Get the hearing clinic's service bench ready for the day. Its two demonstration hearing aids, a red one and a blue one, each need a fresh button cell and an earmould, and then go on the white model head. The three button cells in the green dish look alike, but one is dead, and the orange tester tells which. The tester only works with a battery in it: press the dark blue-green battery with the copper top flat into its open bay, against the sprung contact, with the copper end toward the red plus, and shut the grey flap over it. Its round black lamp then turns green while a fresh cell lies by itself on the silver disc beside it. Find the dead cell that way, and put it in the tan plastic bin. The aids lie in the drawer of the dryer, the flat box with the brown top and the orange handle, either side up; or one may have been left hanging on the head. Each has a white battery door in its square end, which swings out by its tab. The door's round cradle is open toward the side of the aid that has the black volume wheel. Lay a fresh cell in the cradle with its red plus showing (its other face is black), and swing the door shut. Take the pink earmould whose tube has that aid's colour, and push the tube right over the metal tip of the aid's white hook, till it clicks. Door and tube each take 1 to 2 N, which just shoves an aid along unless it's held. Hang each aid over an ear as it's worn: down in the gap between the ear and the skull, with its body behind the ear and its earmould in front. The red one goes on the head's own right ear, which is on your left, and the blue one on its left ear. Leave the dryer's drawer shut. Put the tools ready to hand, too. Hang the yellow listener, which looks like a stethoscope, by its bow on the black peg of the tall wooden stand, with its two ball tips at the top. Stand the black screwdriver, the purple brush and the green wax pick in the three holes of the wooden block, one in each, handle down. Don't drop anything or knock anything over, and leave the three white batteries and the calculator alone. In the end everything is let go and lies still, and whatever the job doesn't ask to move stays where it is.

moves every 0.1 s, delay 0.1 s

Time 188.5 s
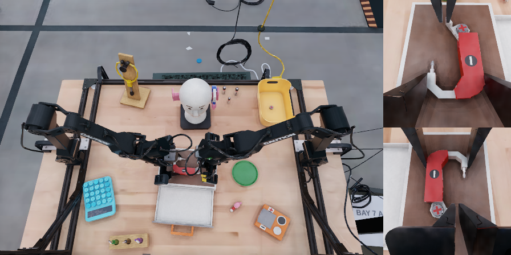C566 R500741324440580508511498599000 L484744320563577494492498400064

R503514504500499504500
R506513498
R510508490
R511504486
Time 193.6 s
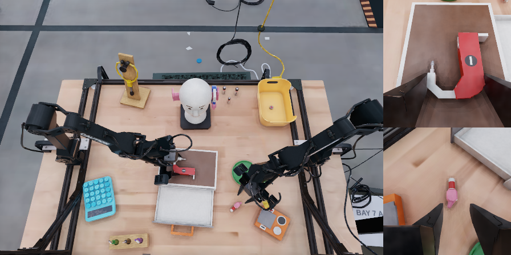C566 R541748288450577460437499577033 L484744320563577494492498400064

R503502499
hold
hold
hold
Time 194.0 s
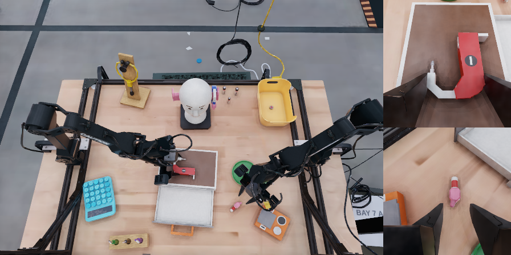C566 R542749287450577460436498577033 L484744320563577494492498400064

hold
R496506496
R492510493
R491510492
R493509494
R494508495
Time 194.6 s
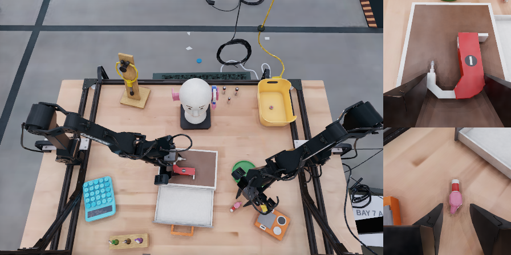C566 R539752285450577460436498577033 L484744320563577494492498400064

R495506495
R497505497
R497503497
R497503498
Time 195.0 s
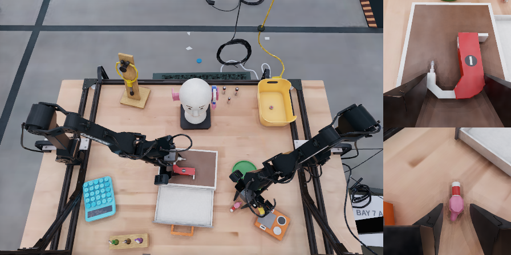C566 R538755284450577461436498577033 L484744320563577494492498400064

R498502498
R498502498
R498503498
R498503498
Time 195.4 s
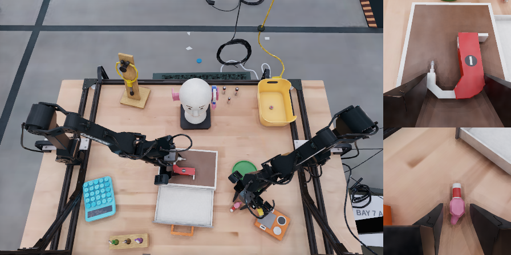C566 R537756283450577461436498577033 L484744320563577494492498400064

R499501499499500501466
R500500500499500500466
R500500500500500500479
R500500500500500500483
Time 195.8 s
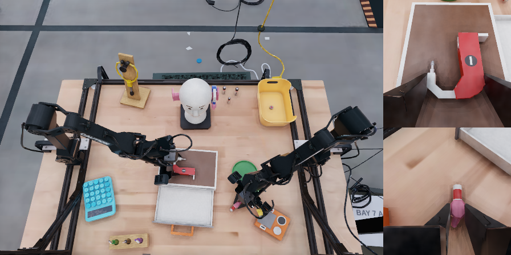C566 R537756283450577460436499577017 L484744320563577494492498400064

R500500500500500500483
R500500499500500500483
hold
hold
hold
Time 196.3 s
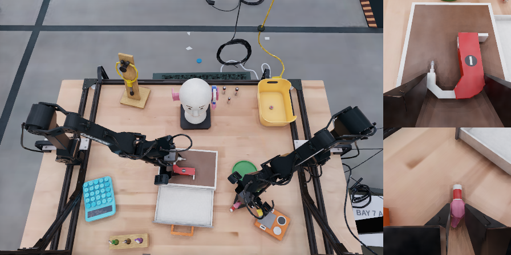C566 R536756283450577460436498577017 L484744320563577494492498400064

hold
R500486502
R501472506
R500470518500507500490
R499476530500515499490
R494483536500519499490
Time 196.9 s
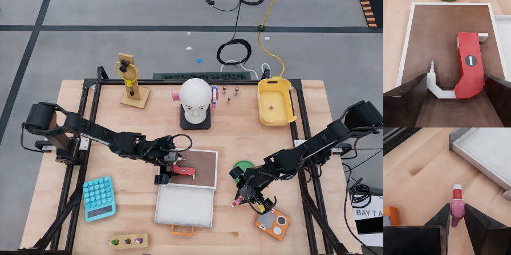C566 R536746289447577465444499583017 L484744320563577494492498400064

R490487535500518499490
R491490525500513500490
R488493524500512500490
R482493527500514500490
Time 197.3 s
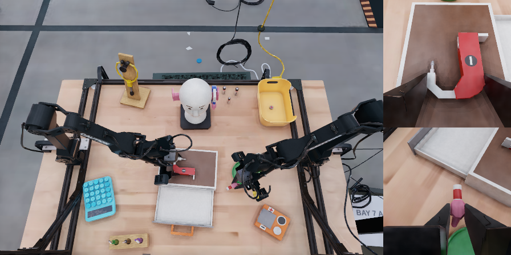C566 R532742301441578477462499593017 L484744320563577494492498400064

R484494523500512500490
R483497521500512500490
R477499523500513500490
R477498522500513501490
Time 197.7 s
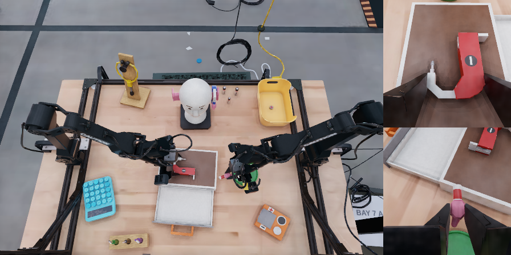C566 R524741311438578488480499598017 L484744320563577494492498400064

R475499519500512501490
R472501519500512501490
R469501520500513501490
R480502513500509500490
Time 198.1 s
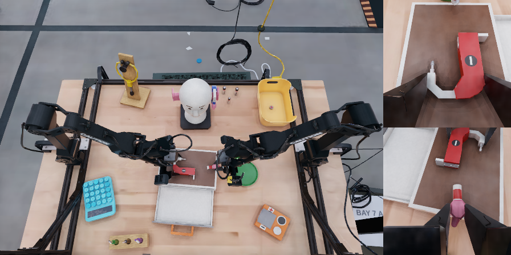C566 R513741319436577499497499600017 L484744320563577494492498400064

R482502510500507500490
R481503509499507500490
R480502509499506501490
R484502508500506501490
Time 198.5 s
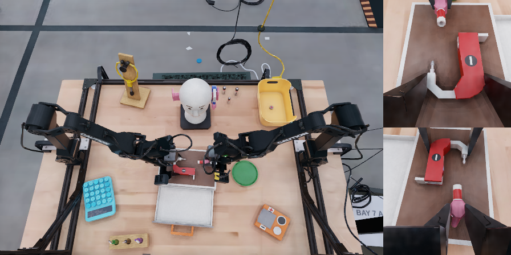C566 R506742322436577505507500600017 L484744320563577494492498400064

R487502506500504500490
R491501504500503500490
R493501502
R494503501
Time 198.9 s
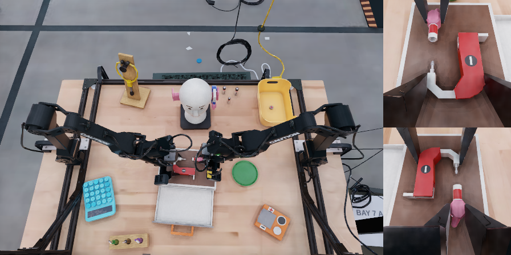C566 R502743324436577508511499599017 L484744320563577494492498400064

R494502501
R495503501
R496503501
R496503500
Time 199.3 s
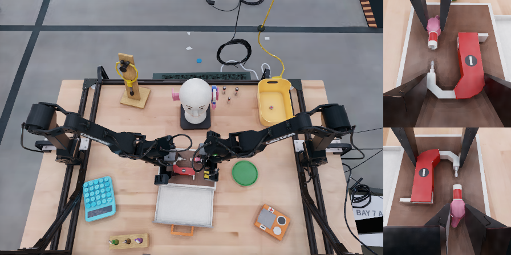C566 R500744324436577508511499599017 L484744320563577494492498400064

R496502500
R497501500
hold
hold
